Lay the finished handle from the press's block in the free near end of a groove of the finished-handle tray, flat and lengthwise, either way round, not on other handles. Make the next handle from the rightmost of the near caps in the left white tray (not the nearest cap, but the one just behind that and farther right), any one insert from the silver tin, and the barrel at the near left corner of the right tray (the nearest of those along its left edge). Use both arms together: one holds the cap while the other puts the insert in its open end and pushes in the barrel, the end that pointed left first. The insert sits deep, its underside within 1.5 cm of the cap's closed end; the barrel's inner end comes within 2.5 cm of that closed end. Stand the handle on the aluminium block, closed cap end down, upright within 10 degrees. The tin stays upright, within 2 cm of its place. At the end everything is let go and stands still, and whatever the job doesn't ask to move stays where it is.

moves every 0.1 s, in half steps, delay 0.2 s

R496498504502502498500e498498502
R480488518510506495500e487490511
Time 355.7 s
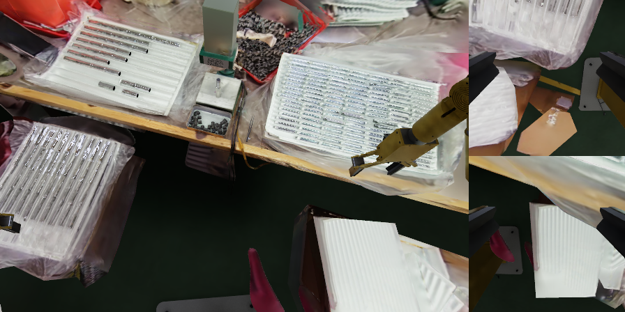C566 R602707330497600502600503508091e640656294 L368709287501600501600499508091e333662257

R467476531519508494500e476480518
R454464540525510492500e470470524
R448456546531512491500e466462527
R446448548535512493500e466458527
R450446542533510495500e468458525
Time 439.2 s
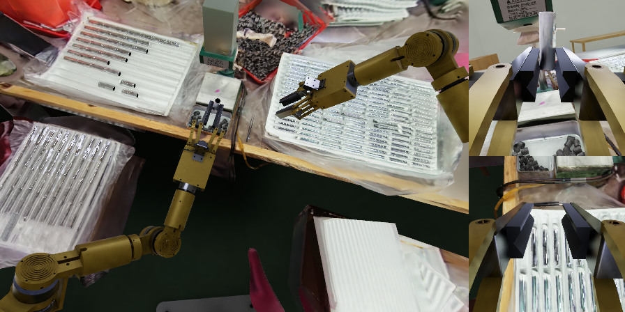C566 R543696372446583516527499596029e632630304 L497693373527490596595518475015e412677260

R530516480e527502486
R513506493e510500495
R504502498
hold
hold
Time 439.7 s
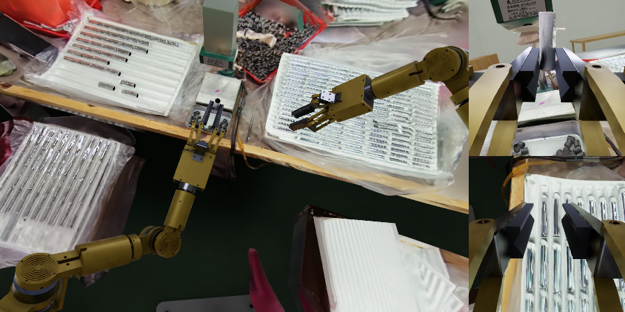C566 R551701366445582513523500597029e642631299 L497693373527490596595518475015e412677260

hold
L498504498e502502496
L496512498494500497490e495508494
L496518496487500493490e485516491
L490520495481500490490e477522486
L480512500481500488490e471526484
L467498507485498487490e467528481
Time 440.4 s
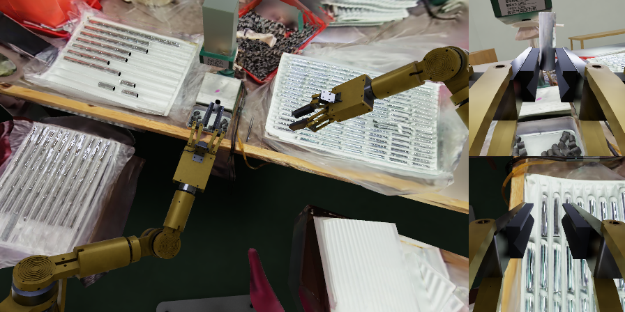C566 R551701366445582513523500597029e642631299 L497694372528494596595514473015e410679259

L459488511489496487490e470528479
L453480514491496487490e474524480
L455480514495496492490e477520482
L467488511496496496490e487512489
L486498503e494504496
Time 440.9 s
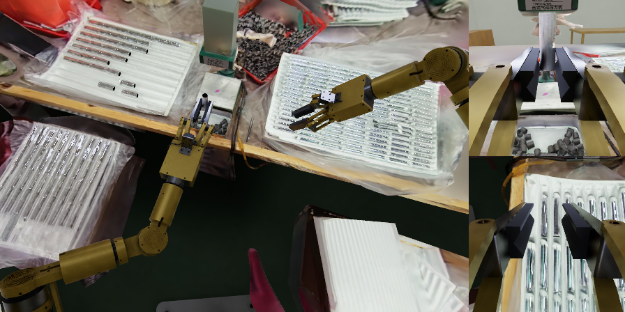C566 R551701366445582513523500597029e642631299 L489691375526502597597501474015e403686255

hold
hold
hold
hold
R496510504500498500478 L500500500506500521490
R492522505500498500478 L500500500512500543490
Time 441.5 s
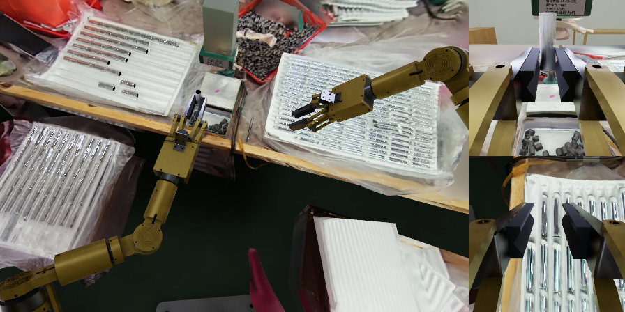C566 R551701366445582513523500597029e642631299 L486690375525502597597500475015e401687253

R488526505500500502487 L502500500512502547490
R490522503 L500498502509502539490
R496522502 L498498502514500549490
R498522500 L500498502517500564490
R498518498 L502498500514502553490
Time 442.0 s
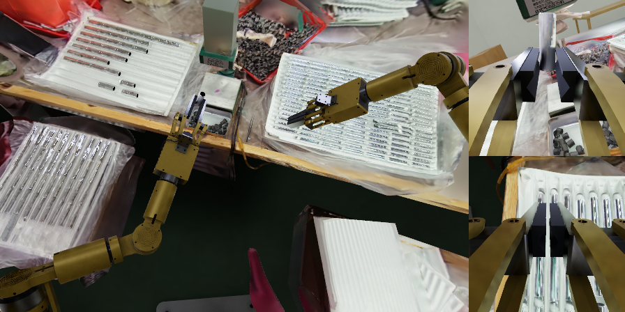C566 R550706368444582513523500597003e641634300 L486690375525502597589538476015e400686255

R498514498 L500498500517502562490
R498512500 L498500502521502582490
R500514500 L500498502521502586490e492482525
R500516498 L500496502523502586490
R498510498500500500521 L502494500514502547490
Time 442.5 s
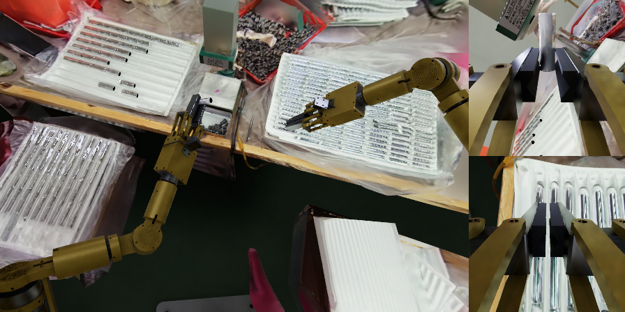C566 R550710368444582513523500597003e640635300 L486691375525503597543589487015e399684258

R500504498498500498521 L500498500503500508490
R500504498498500498514 L500500500
hold
hold
hold
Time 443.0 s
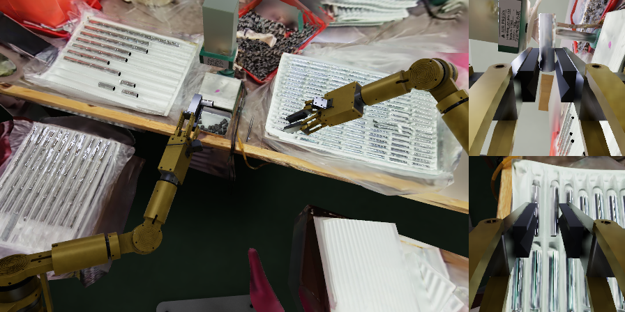C566 R549710369444582514523500597022e640636300 L486690375525502597515599494015e398682261

hold
R500496498
R500492498
R502492498
R500490500
R500490500
R500492500
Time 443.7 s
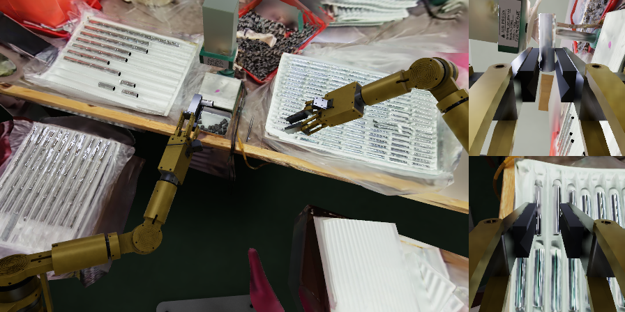C566 R550710368444582513523500597023e640635300 L486690375525502597515599494015e398682261

R500496498500500500488
R501498494500500500488
R501500494500500500492
R502500496
R502500496
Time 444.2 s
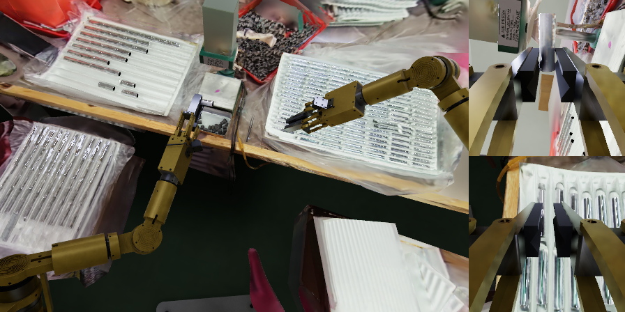C566 R549708367444582513523500597011e640635300 L486690375525502597515599494015e398682261

R501500494
R501500494
R502500496
R502500496
R501500494
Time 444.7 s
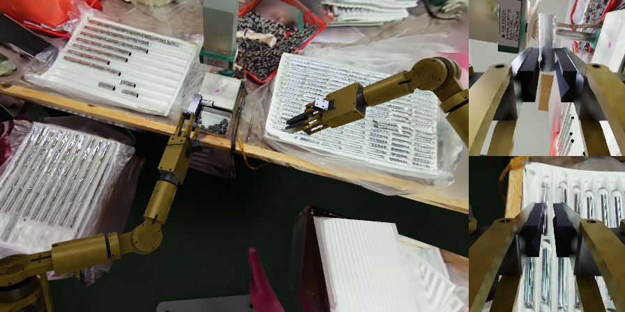C566 R550708366444582513523500597010e641635299 L486690375525502597515599494015e398682261

R500500496
R500500496
R500498498
R502496498
hold
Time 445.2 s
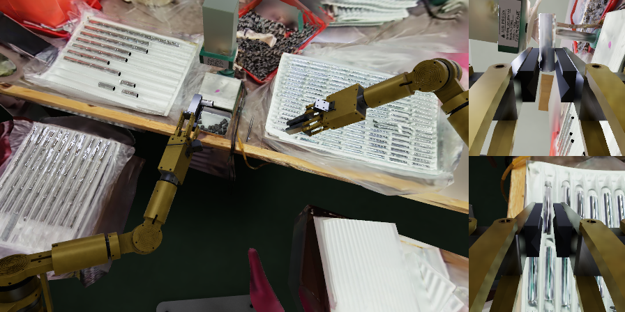C566 R550708365444582513523500597010e642635299 L486690375525502597515599494015e398682261

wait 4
R498504500
R496506500
R496508500
R498508500
R498506500
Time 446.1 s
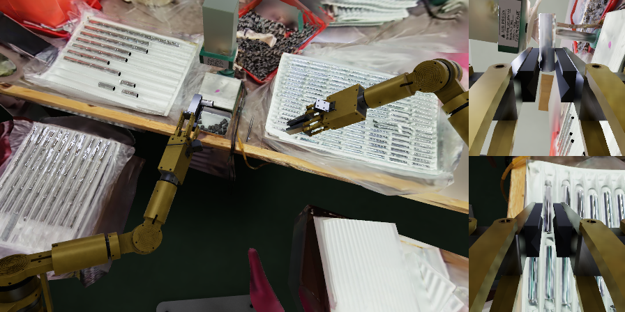C566 R550708365444582513523500597010e643635299 L486690375525502597515599494015e398682261

R498506500
R496504500
R496504500
R498504500
R500504498
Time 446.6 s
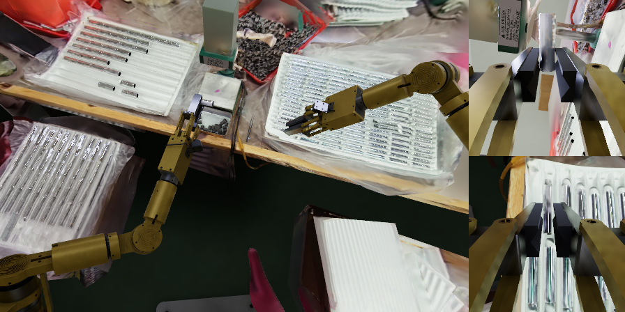C566 R549709365444582513523501597010e642635299 L486690375525502597515599494015e398682261

R500504498
R500506500
R500506500
R500506498
R500504500
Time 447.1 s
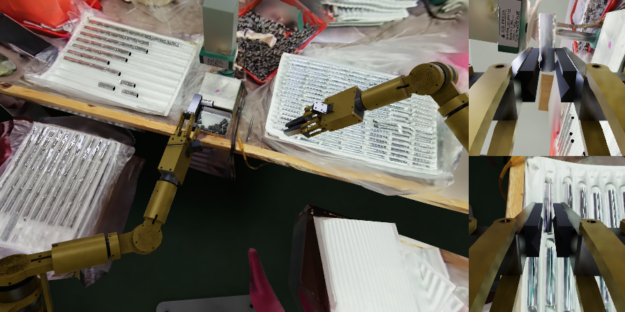C566 R549711365444582513523501597010e642636299 L486690375525502597515599494015e398682261

R500506500
R498504500
R500504498
hold
hold
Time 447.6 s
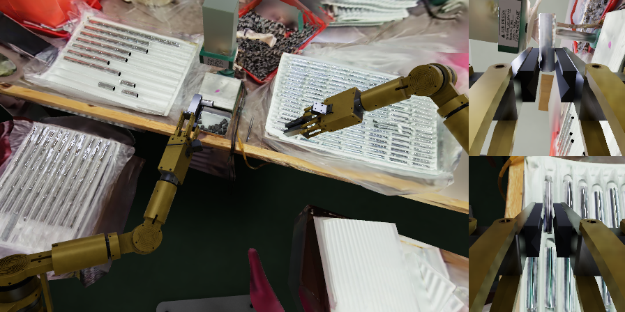C566 R549711365444582513523501597010e642636299 L486690375525502597515599494015e398682261

hold
R500500500500500500495
R500500500500500500495
R500502500500500500495
R498502500500498500495
R500500500500498500495
R500488500500500500505
R500478498
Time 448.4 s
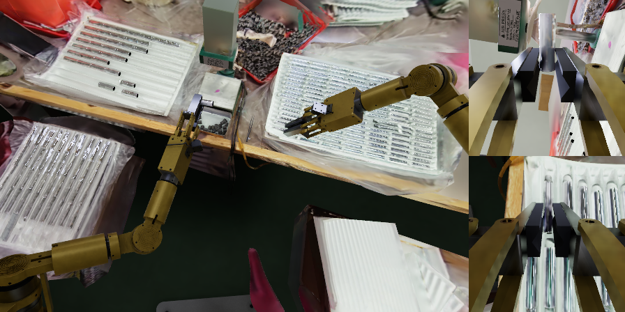C566 R549711365444582513523501597009e642636299 L486690375525502597515599494015e398682261

R500472500
R500470502
R500480502
R500490502
hold
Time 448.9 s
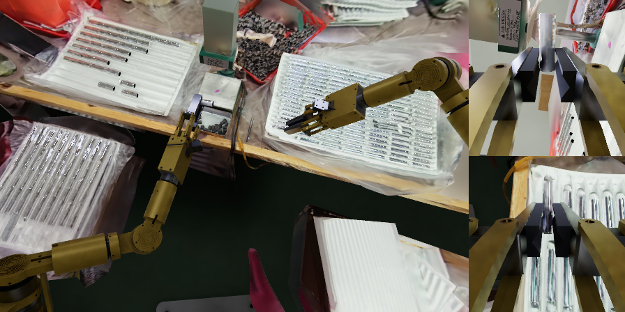C566 R549707365444582512522501597009e642634299 L486690375525502597515599494015e398682261

hold
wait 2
R481492506e485498507
R434474518e448492524
R376448524502500502500e402482540
R334426516e372470541
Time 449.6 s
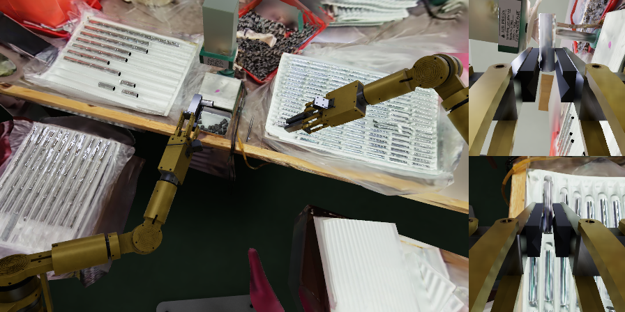C566 R547705366445582513523501597009e638633300 L486690375525502597515599494015e398682261

R327420501502498502500e361462532
R349428487e376460520
R399452483500498500500e415470507
R455478490e460486503
R484492495
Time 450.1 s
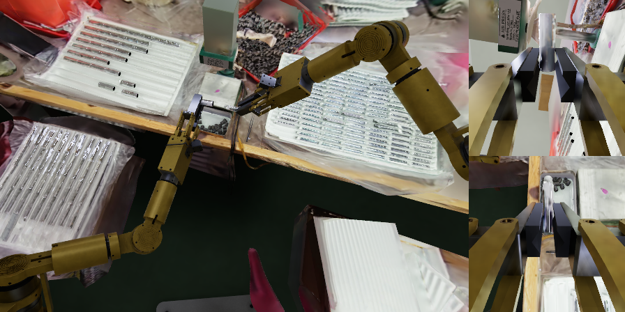C566 R511689368444582514524500597009e611626308 L486690375525502597515599494015e398682261

hold
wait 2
R498498502e494498499
R494492505e482494500
R492492505e478492500
R492494501e484494501
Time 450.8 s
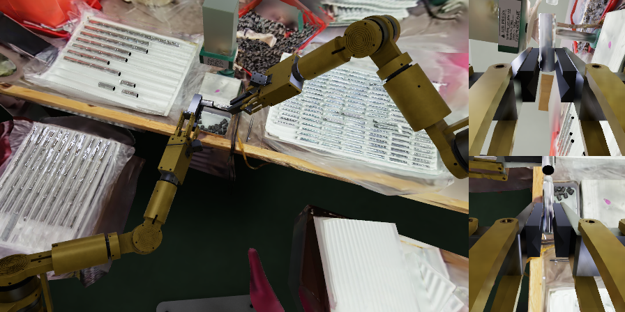C566 R508687368445582513525501597009e607624308 L486690375525502597515599494015e398682261

R496498500
hold
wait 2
R496500500
R492502499
R490502501
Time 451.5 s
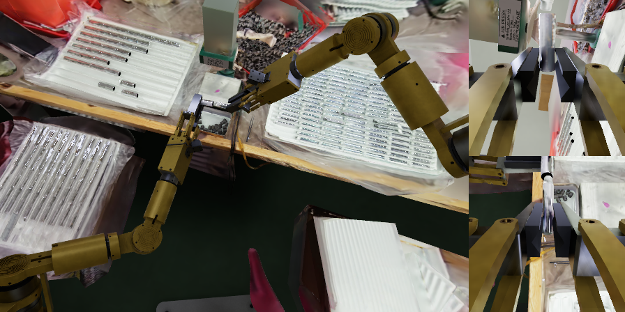C566 R507686368444582513525501597009e605624308 L486690375525502597515599494015e398682261

R488500503
R490500501
R490498501
R492498503
R492498499
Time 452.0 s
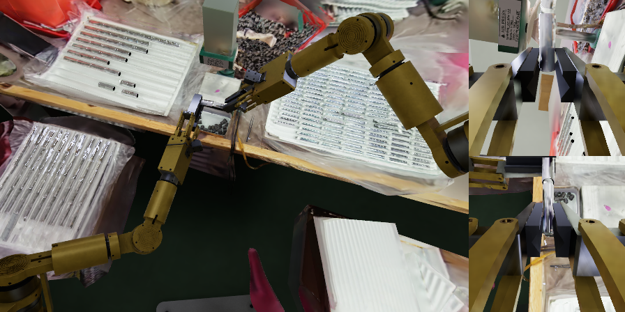C566 R504687369445582513524501597009e602623308 L486690375525502597515599494015e398682261

R496498500
R496498502
R496500502
R498504500
R498506500
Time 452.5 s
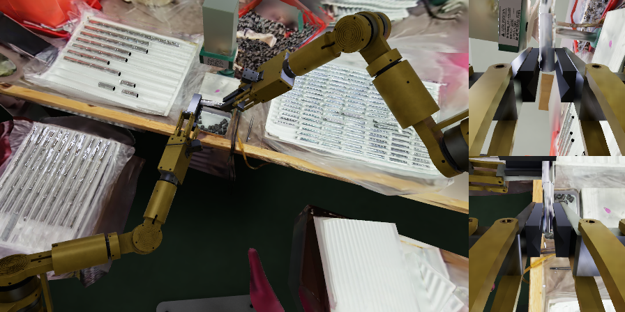C566 R503687369445582513524501597009e600623308 L485690376524502597515599494015e398682261

R498506500
R498500500
R498496500e488492499
R498498500
R498500502 L500498500502500504490
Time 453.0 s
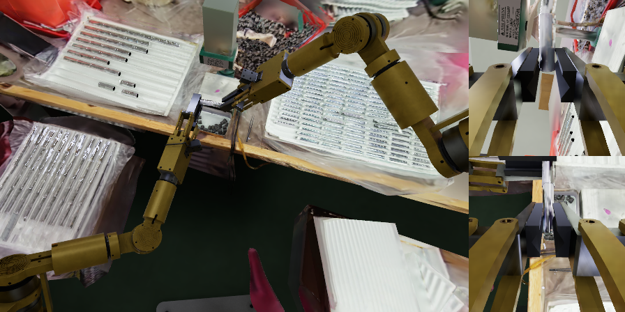C566 R503687369444582513524500597009e600623308 L485691376524502597515599494015e398682261

R496500502 L500496500501500510490
R496500500 L500494500503500512490
R496500500 L500492500503500512490
R496500500 L500496500503500510490
R496500502 L500496500501500506490
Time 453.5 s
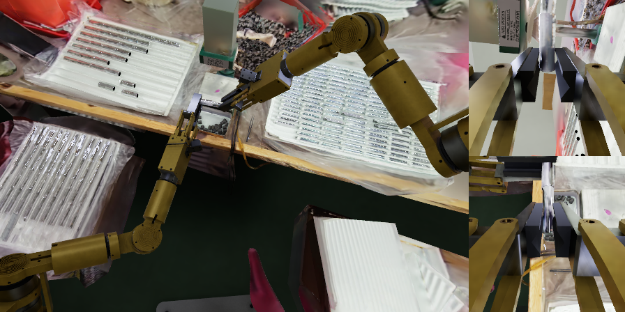C566 R502687369445582513524501597009e599622308 L485690376524503597508600495015e398682261

R494500501 L500498500501500506490
R494500499 L500496502501500506490
R496498502 L498496502501500506490
R496500502e486496499 L500496500
hold
